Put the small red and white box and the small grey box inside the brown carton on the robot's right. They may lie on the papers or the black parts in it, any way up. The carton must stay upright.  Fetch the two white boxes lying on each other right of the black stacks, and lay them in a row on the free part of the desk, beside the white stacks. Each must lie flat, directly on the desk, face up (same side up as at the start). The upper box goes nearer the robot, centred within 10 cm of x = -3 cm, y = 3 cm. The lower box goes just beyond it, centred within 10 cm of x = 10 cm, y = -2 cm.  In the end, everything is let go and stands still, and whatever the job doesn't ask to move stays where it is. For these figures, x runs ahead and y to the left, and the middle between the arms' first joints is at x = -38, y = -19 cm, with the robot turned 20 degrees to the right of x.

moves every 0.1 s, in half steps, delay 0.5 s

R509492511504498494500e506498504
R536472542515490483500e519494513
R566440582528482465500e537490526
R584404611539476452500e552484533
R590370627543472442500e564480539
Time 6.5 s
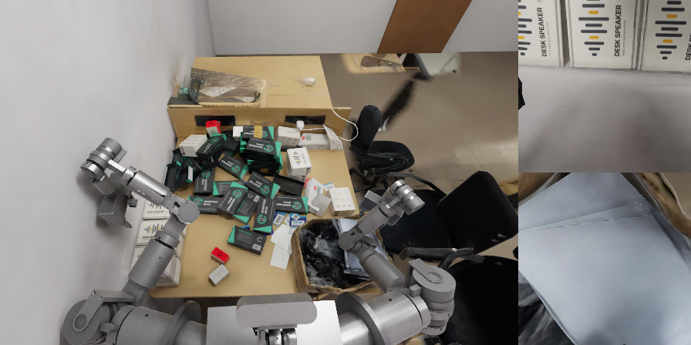C554 R634798389498600497579500439096e600784359 L375737368499600502506502400096e436712359

R579342632543470434500e574476540
R560328625541468434500e580476536
R536330612537470436500e580474532
R515346595531474442500e575476524
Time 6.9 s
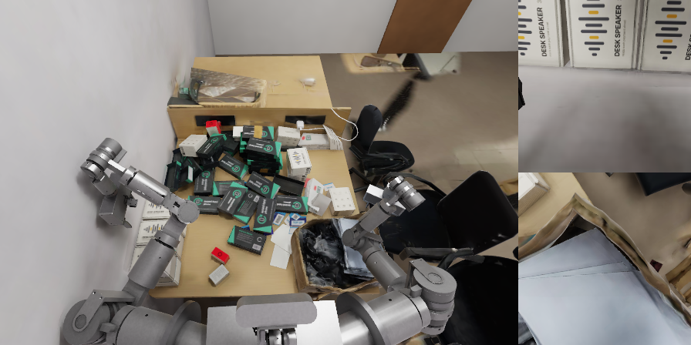C554 R645788403518597515585492448096e605783362 L375737368499600502506502400096e436712359

R500374574525478451500e565478517
R493412552516482463500e552484511
R493452528507490480500e530490506
R497484510502498494500e510494503
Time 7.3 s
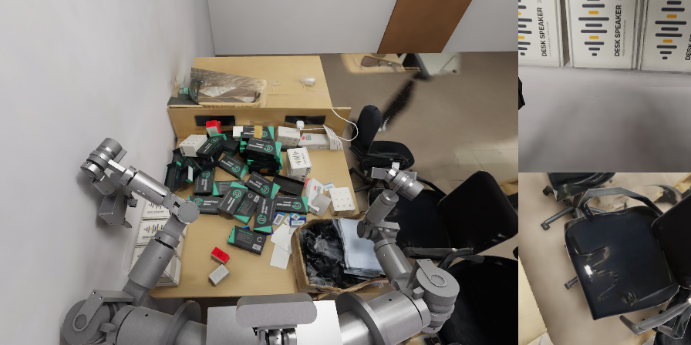C554 R659752432552567553585464462096e621778370 L375737368499600502506502400096e436712359

hold
hold
hold
hold
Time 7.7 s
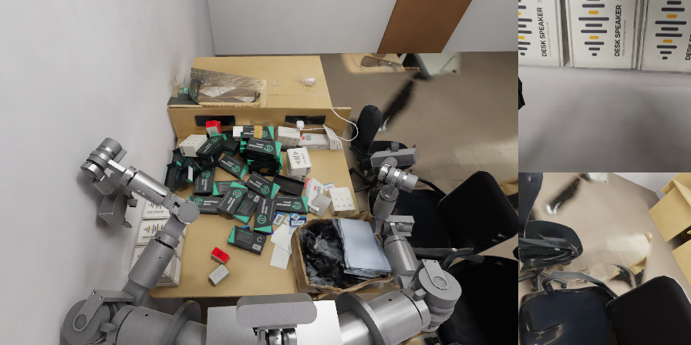C554 R659728446560538571575443468096e633774374 L375737368499600502506502400096e436712359

R508502500500500498500e508506496
R526508505501498490500e531518488
R548516510501498482500e559532473
R567522512501498474500e584540460
R579524512500494466500e609544442
R586526510498490460500e630540425
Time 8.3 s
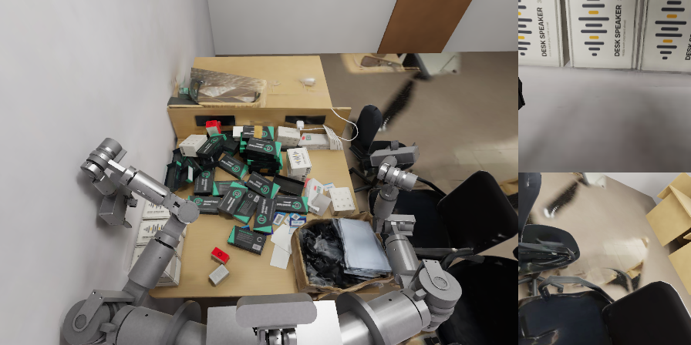C554 R659727447560537571574442468096e636774373 L375737368499600502506502400096e436712359

R584524506498486456500e647530408
R574522502496482452500e658510392
R560520495493476450500e660484380
R541520490491470449500e659456372
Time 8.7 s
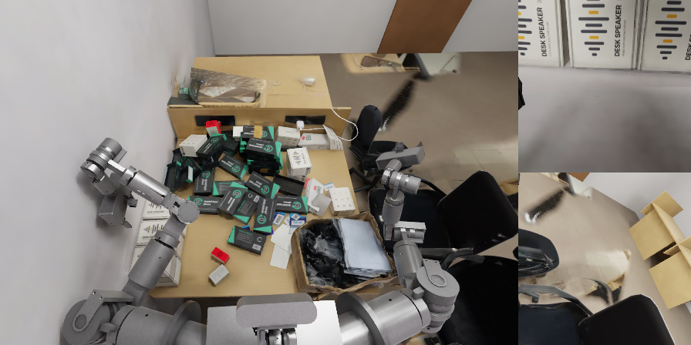C554 R671730450563525573565430469096e651780366 L375737368499600502506502400096e436712359

R519522487487466449500e651424372
R495528482482462453500e636392381
R475532475480460457500e618368392
R460538468478458461500e595348407
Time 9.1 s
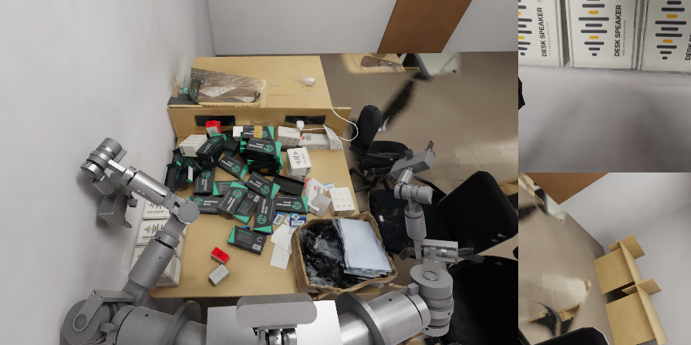C554 R686734452557505582540411477096e682784345 L375737368499600502506502400096e436712359

R448542463474458467500e570336426
R448538457473460473500e545332442
R426558452469458474500e528324463
R442546451475466479500e509348482
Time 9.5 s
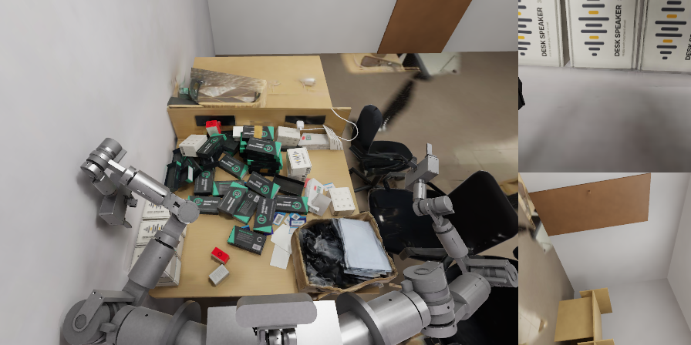C554 R686739449530497595510401494096e713766319 L375737368499600502506502400096e436712359

R446540455477472485500e496372492
R458532462481480489500e490398501
R467524470484484493500e488428503
R483514483490492495500e492458502
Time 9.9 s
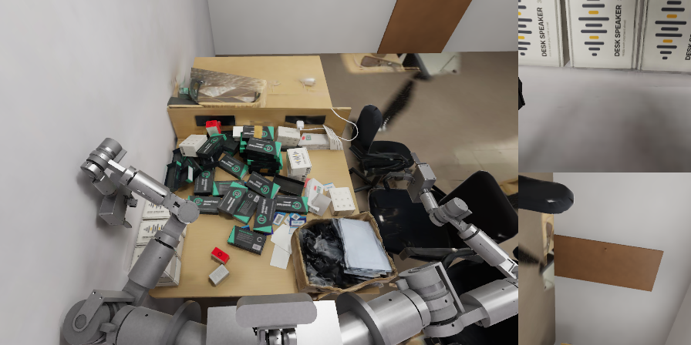C554 R673749440498513599485402513096e727732304 L375737368499600502506502400096e436712359

R496504496e496486502
hold
hold
hold
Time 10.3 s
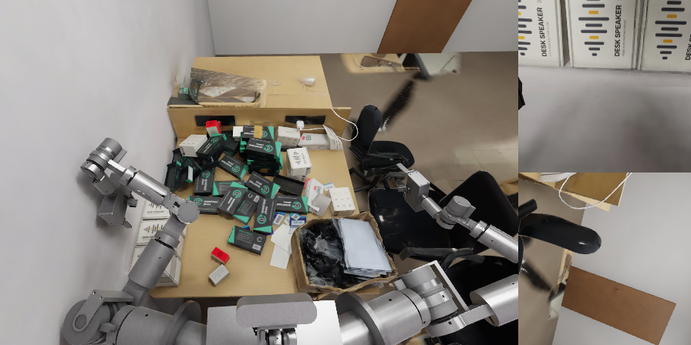C554 R661757431480530593472407524096e727707302 L375737368499600502506502400096e436712359

hold
R500498502e500500500
R500492508e498492506
R499482516502502498500e493480516
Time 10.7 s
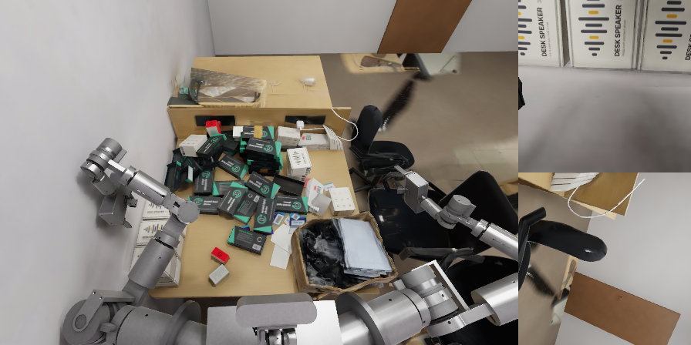C554 R660758430479533592470408526096e726702303 L375737368499600502506502400096e436712359

R497474526e489472525
R488468533500502496500e482466535
R482464541500504494500e478462547
R469462548e471460557
R455462552502500498500e465460566
R439466557e458464578
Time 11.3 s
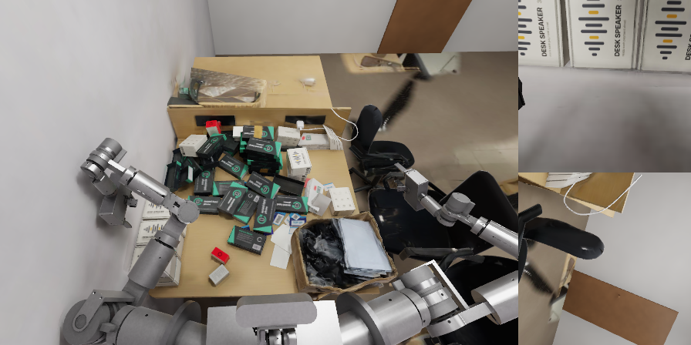C554 R660755432480532593470408525096e725699306 L375737368499600502506502400096e436712359

R421474560498500502500e449472587
R405482559496500506500e443482593
R389492556496498508500e437492599
R377508554493496512500e431506601
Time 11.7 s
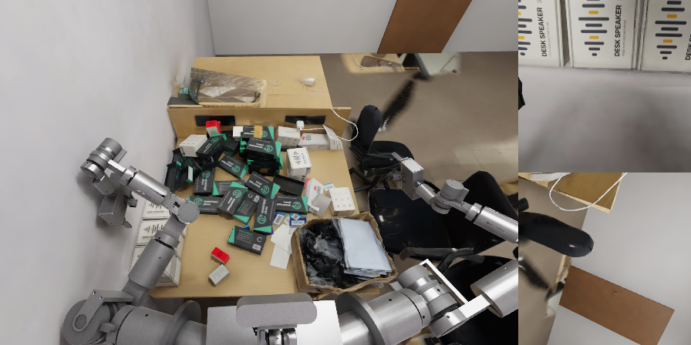C554 R655746442483532593468409525096e719691317 L375737368499600502506502400096e436712359

R369522547491496514500e427520602
R364536541489498515500e423536600
R362550531485500519500e421550596
R365564521481500521500e421562586
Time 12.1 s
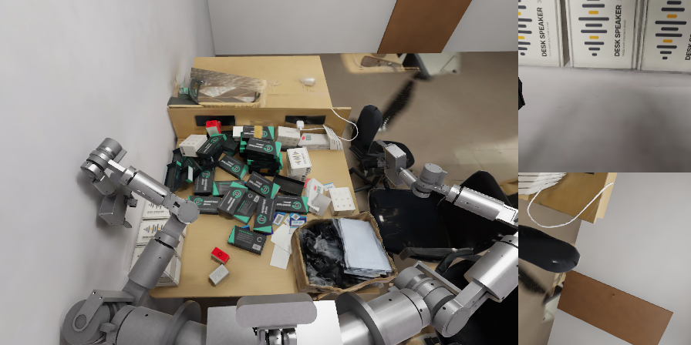C554 R636740455482532593470408526096e708686336 L375737368499600502506502400096e436712359

R371572513481500523500e424572576
R382580506479504523500e426578566
R394584498477506521500e429582554
R404584491477506521500e438584543
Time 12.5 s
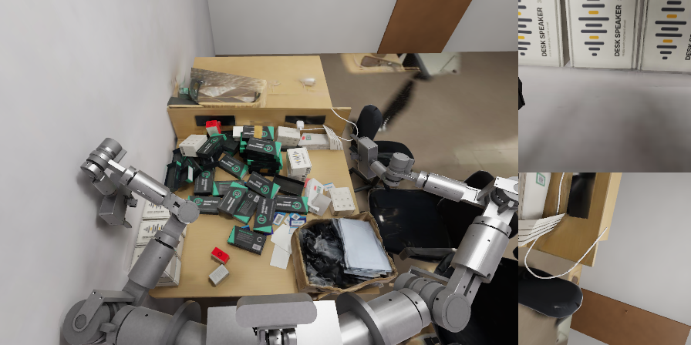C554 R607745466477536590481407532096e692692358 L375737368499600502506502400096e436712359

R421582488477506521500e446580531
R435578485477506517500e453574522
R447568485479508513500e459564516
R459556486483506511500e467552510
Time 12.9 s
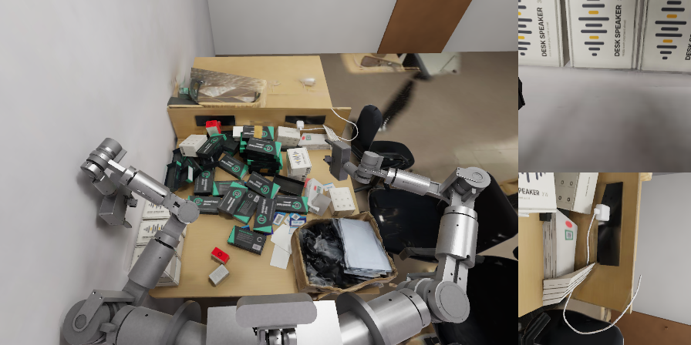C554 R581761468472545585497411546096e676707374 L375737368499600502506502400096e436712359

R473542489487504509500e480538505
R486524493494502506500e488522501
R494508498e496508502
hold
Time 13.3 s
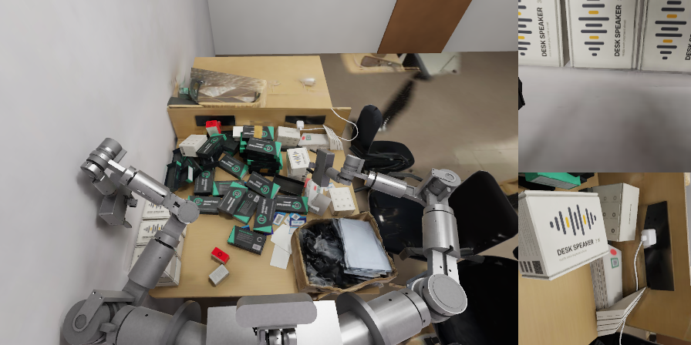C554 R564778466470555578512421560096e664723380 L375737368499600502506502400096e436712359

hold
hold
hold
L500500504e500500500
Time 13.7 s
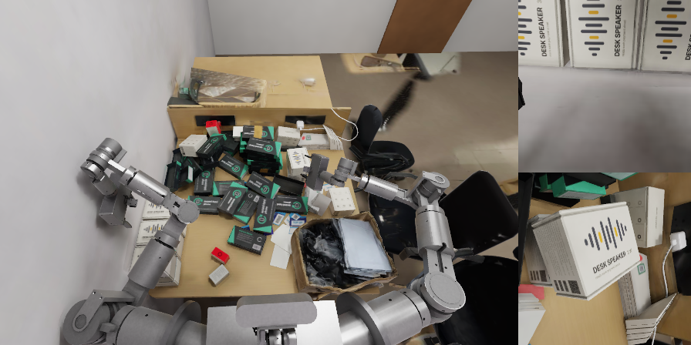C554 R559785464468559575518426565096e660731381 L375737368499600502506502400096e436712359

L501500512498500502500e500502500
L503498524496500504500e500506502
L504498536494500506500e498510502
L508502546492500508500e498512502
L513506557491502510500e500514502
L519510563489502509500e498516502
L529516568487502509500e496516504
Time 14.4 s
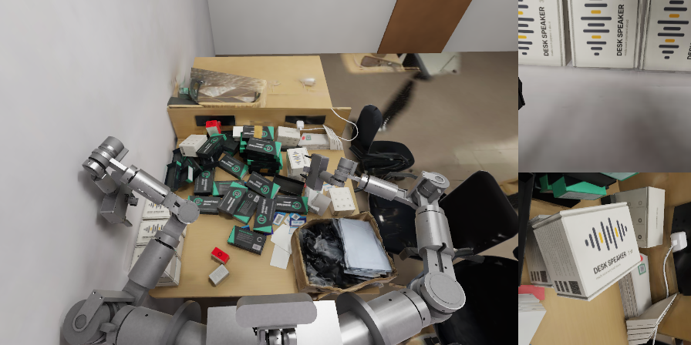C554 R559785464468559575518427565096e660731381 L376737371498600501506501400096e436712359

L538526570485502509500e498520504
L547536569485504511500e498520502
L557544565483504511500e498522502
L567554556482502509500e496522504
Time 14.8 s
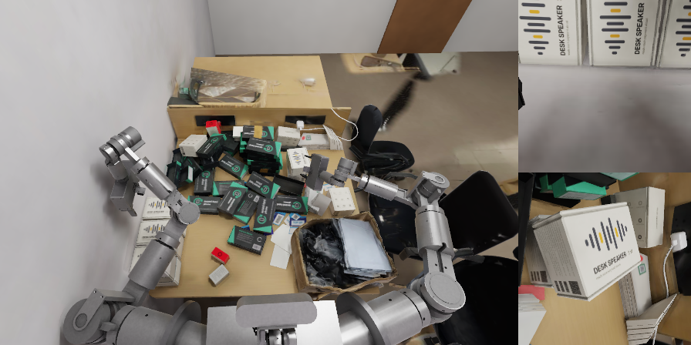C554 R559785464468559575518427565096e660731381 L378738382492600494506495400096e436715360

L572564546481502511500e498524502
L578572534481504513500e498526502
L581580518479504511500e498528502
L580584500477502513500e496524502
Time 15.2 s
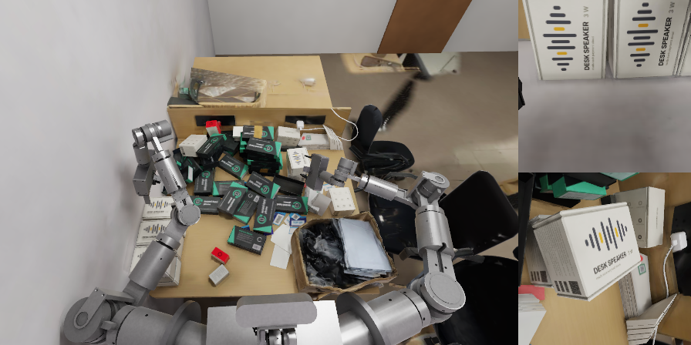C554 R559785464468559575518427565096e660731381 L388744398484597484505484401096e435719360

L579584484477502513500e498524500
L576584472479502513500e498526500
L568582459479502515500e498524500
L559576447479502515500e496522500
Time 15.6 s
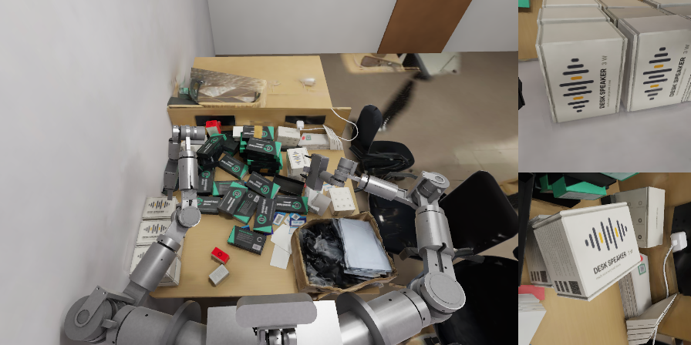C554 R559785464468559575518427565096e660731381 L405759407475592470505471405096e434725361

L553568441479504515500e498522500
L545560436481504515500e494516502
L531548438485502515500e500520498
L533544438485502511500e498512500
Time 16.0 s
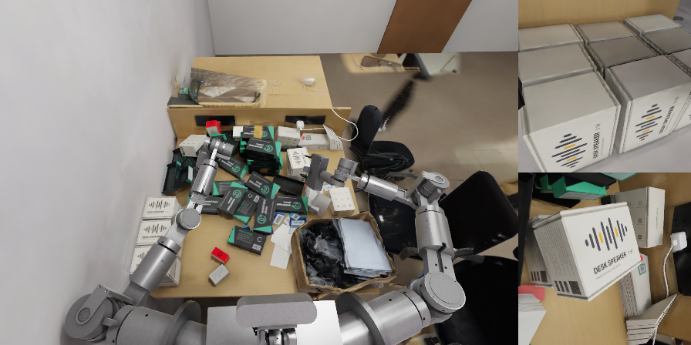C554 R559785464468559575518427565096e660731381 L422778403466583456509456411096e434730361

L525534445485502511500e498498504
L516526455489502509500e504484502
L501514474495502510500e500488504
L499504486498502506500e502500498
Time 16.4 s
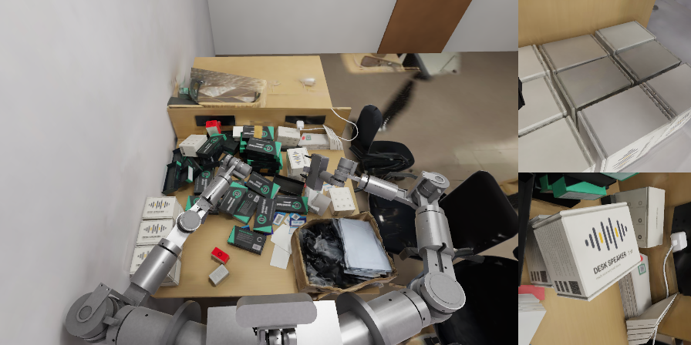C554 R559785464468559575518427565096e660731381 L433792389455571445514445418096e433735361

L502502494e506502496
hold
hold
hold
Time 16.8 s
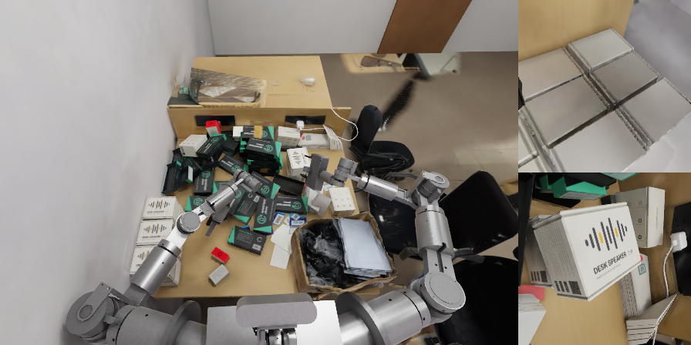C554 R559785464468559575518427565096e660731381 L438799378449562440517439423096e432737361

hold
L502502502e502500498
L506506506506500500500e502494500
L511512515516502503500e485484509
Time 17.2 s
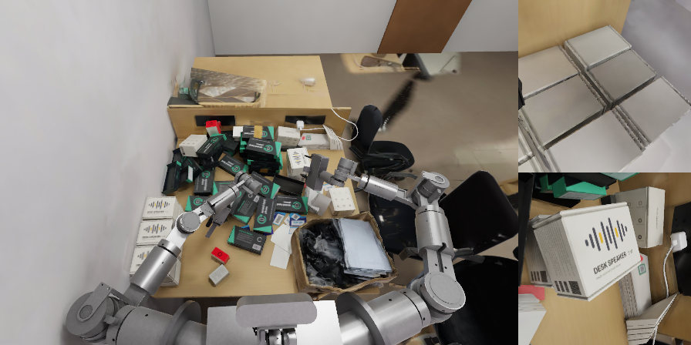C554 R559785464468559575518427565096e660731381 L438799377448561440517439423096e432737361

L519516519520504501500e494480506
L527520521526502501500e498470506
L531522526532502502500e498464506
L537522528534502500500e498460504
L541524524534500498500e500454502
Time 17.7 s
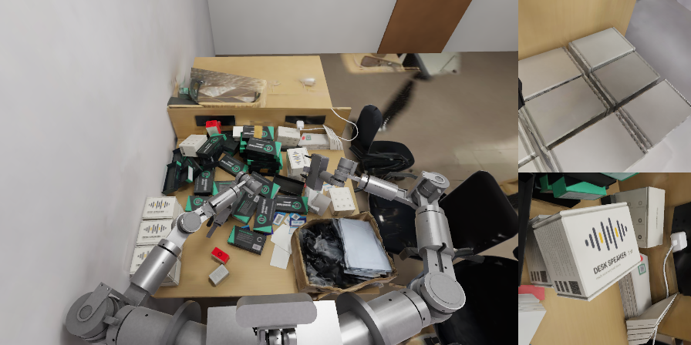C554 R559785464468559574518427565096e660731381 L439800378447563443517442420096e433736360

L543526520536500496500e498448504
L543526514536498492500e494444504
L544526504535494490500e494440502
L540526496533492488500e496440498
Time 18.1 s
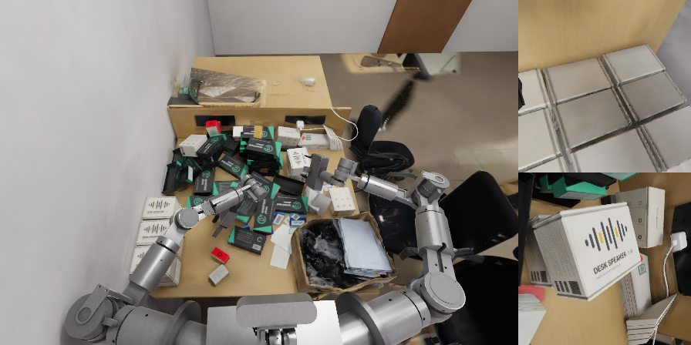C554 R559785464468559574518427565096e660731381 L446806383446574459516461409096e432729362

L535526486529490485500e494440498
L527524473525488485500e494440494
L520524463521486485500e494440492
L512522453517484483500e493442490
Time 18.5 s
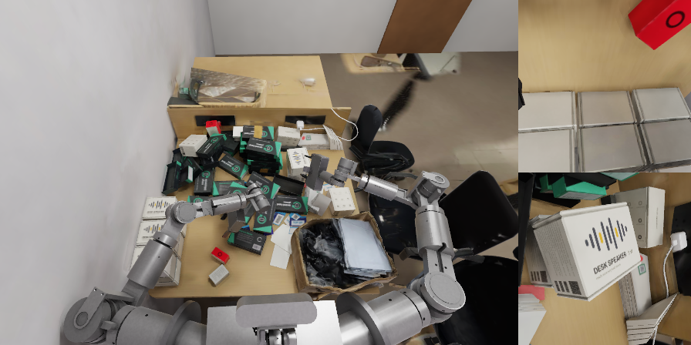C554 R559785464468559574518427565096e660731381 L456813387451585481517488402096e431718362

L503520444513480485500e493442490
L491516439507478486500e493446488
L485512435503478486500e491446485
L479508433503478486500e491448485
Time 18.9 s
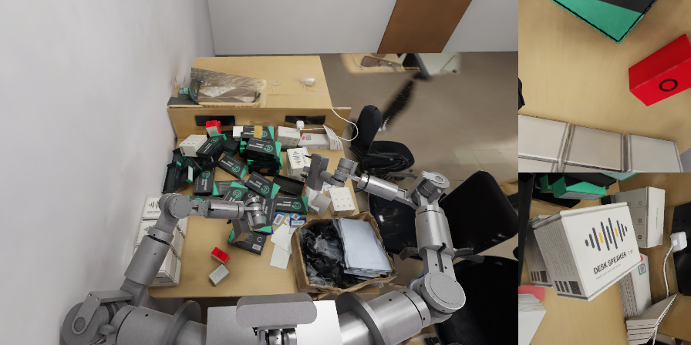C554 R559785464468559574518427565096e660731381 L464819382463593496526506404096e430705361

L473506433501476488500e491454485
L471502436496476492500e493460486
L473498443496480494500e495466486
L475498451496482494500e495470488
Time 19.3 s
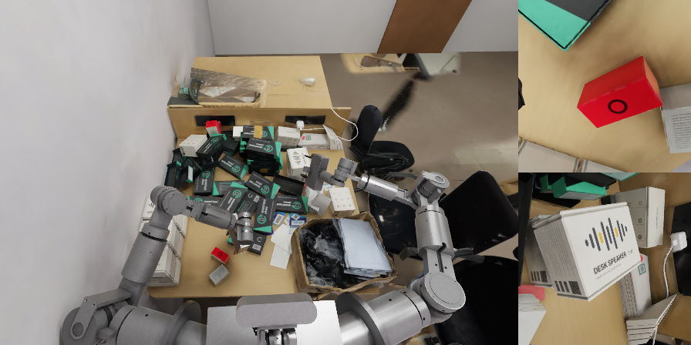C554 R559785464468559574518427565096e660731381 L465824369476597499542509410096e429693359

L478498461496484496500e497476490
L483496471498488498500e498484492
L491498484500494498500e498490496
L496500496e500498498
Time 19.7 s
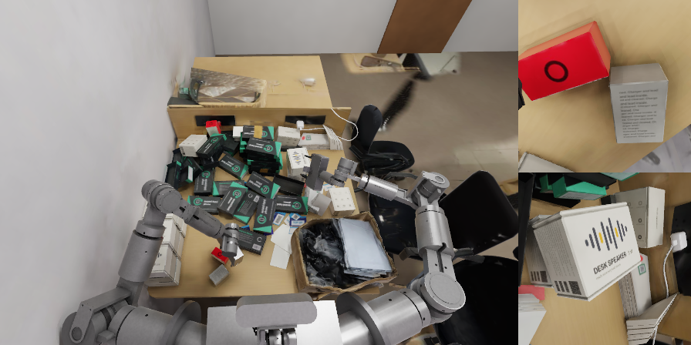C554 R559785464468559574518427565096e660731381 L460825354485599494559504419096e427683356

hold
hold
hold
hold
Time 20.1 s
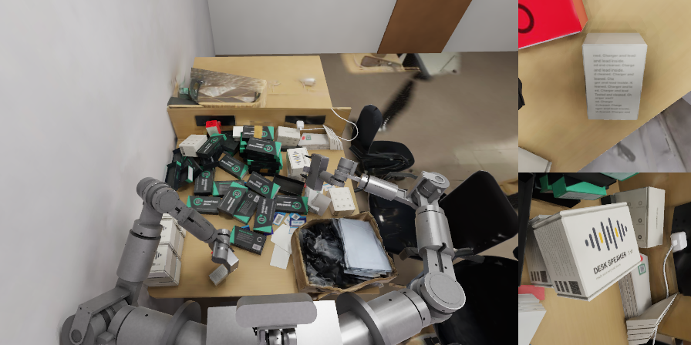C554 R559785464468559574518427565096e660731381 L456825345489599491567500426096e426679354

L498514494e514508497
L489550477496500502500e549526487
L476584465e581546474
L469592470e596554463
L469578484504502500500e574554470
L478548491e541536484
L490516497e500516508
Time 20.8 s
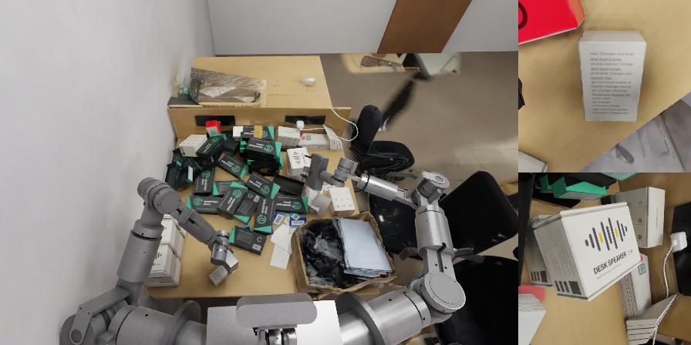C554 R559785464468559574518427565096e660731381 L456828344489599490567500426096e430680352

Le485504515
Le485502515
Le485502515
Le485502515
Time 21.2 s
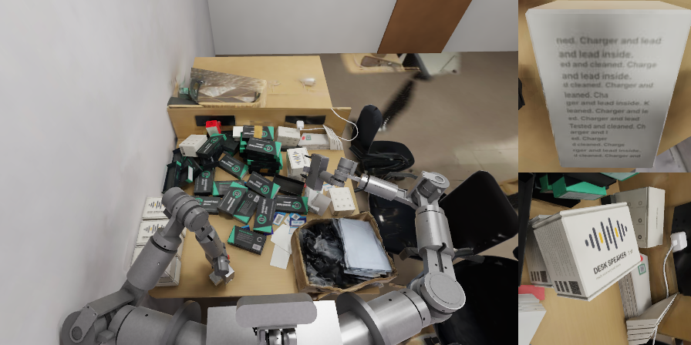C554 R559785464468559574518427565096e660731381 L450845339490599490567499426096e449689344

L500500500502500500460
L500500500502500500460
L500500502500500500476e496500504
L500500500500500500486e496502506
L500500498500500500492
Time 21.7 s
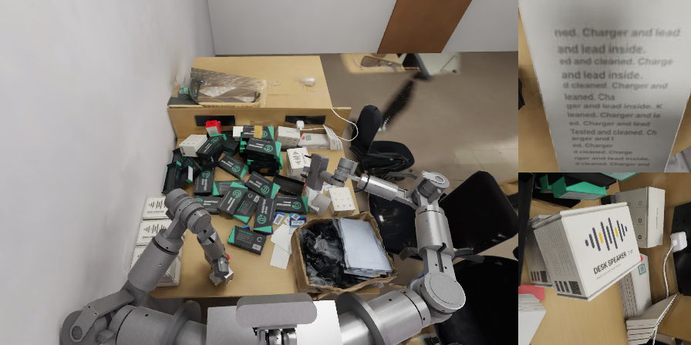C554 R559785464468559574518427565096e660731381 L450846338489599490567500426096e450691343

L500500500500500500492
L500500500500500500492
hold
hold
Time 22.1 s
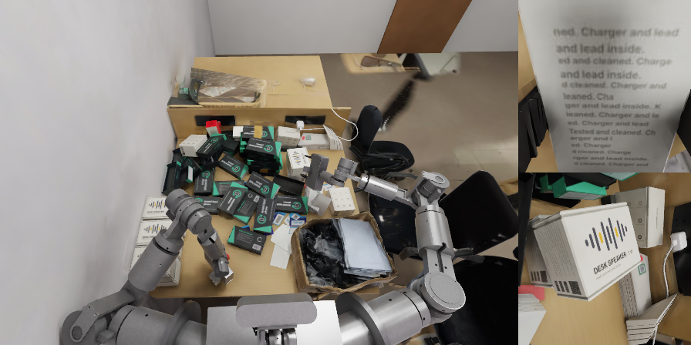C554 R559785464468559574518427565096e660731381 L449846339489599491567500426054e451691342

hold
hold
L516494501500506500490e498496500
L556474503498524496490e488482503
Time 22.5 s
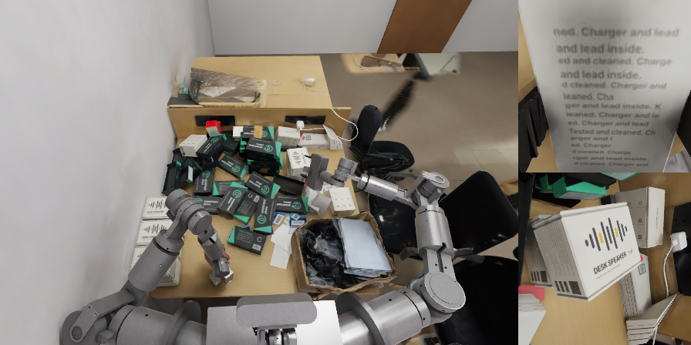C554 R559785464468559574518427565096e660731381 L449846338489599490567500426054e451691342

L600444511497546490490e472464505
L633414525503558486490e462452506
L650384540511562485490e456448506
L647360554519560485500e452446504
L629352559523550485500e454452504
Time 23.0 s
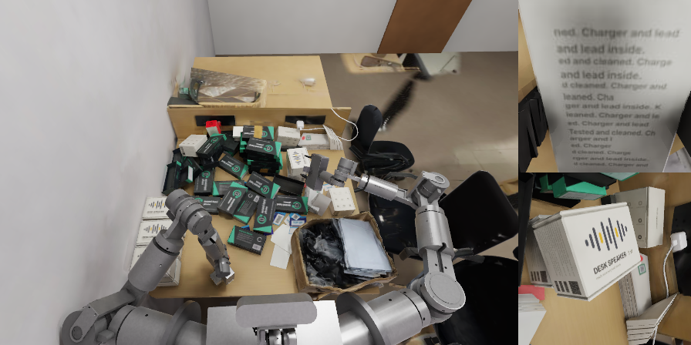C554 R559785464468559574518427565096e660731381 L453845338489599491563500422054e450689342

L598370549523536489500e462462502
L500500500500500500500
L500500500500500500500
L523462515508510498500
